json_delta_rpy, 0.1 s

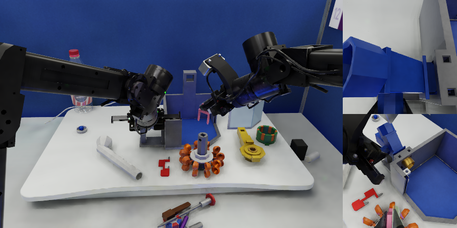R 358 -91 173, 52 63 -57, 77 -64 -1, 4. L 433 51 80, 71 -1 -70, -1 -100 0, 22. Camera -209 29 465, 88 -6 -48, -7 -100 0

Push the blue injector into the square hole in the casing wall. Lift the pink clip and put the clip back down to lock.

{"right": {"grip": 0.00}, "left": {"position": {"x": 0.2, "y": -0.7, "z": 0.0}, "grip": 0.00}}
